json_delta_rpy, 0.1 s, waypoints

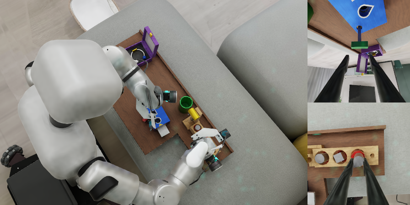R 362 -245 119, 46 0 -89, -1 -100 -1, 17. L 283 20 162, 28 42 -86, -83 55 0, 37. Camera 101 -280 1145, 16 26 -95, 85 -53 0

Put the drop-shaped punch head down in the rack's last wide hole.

{"right": {"position": {"x": 4.0, "y": 1.3, "z": -14.7}, "rotation": {"roll": -0.8, "pitch": 4.7, "yaw": -0.6}, "grip": 0.00}, "left": {"position": {"x": -0.2, "y": 0.5, "z": -2.9}, "rotation": {"roll": -0.2, "pitch": -0.2, "yaw": -0.1}, "grip": 0.93}}
